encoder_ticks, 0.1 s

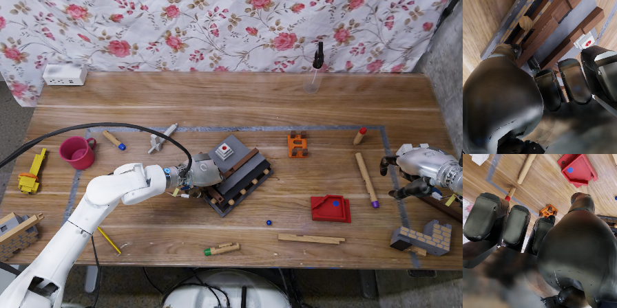R joints -84 -71 41 -109 -6 18 51, 468 -383 272, -3 26 -96, -99 -11 0, 40, tips 0 -147 240, -1 -199 241, 9 -150 145, 31 -152 139, 49 -153 126. L joints 30 40 34 -94 57 -40 -27, 528 61 73, 6 -5 -100, 71 -70 8, 12, tips -29 161 222, -30 185 221, -17 159 128, 3 163 122, 21 171 111. Camera 109 -12 1041, 49 1 -87, 2 -100 0
1091,1243,2515,813,1982,2253,2626,40,0,-147,240,-1,-199,241,9,-150,145,31,-152,139,49,-153,126,2388,2502,2436,983,2693,1597,1742,12,-29,161,222,-30,185,221,-17,159,128,3,163,122,21,171,111

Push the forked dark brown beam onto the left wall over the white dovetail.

1091,1243,2515,813,1982,2253,2626,40,0,-147,240,-1,-199,242,9,-150,145,31,-152,139,49,-153,126,2385,2496,2439,991,2702,1599,1755,0,-29,160,222,-30,185,221,-17,159,128,3,163,122,21,171,111
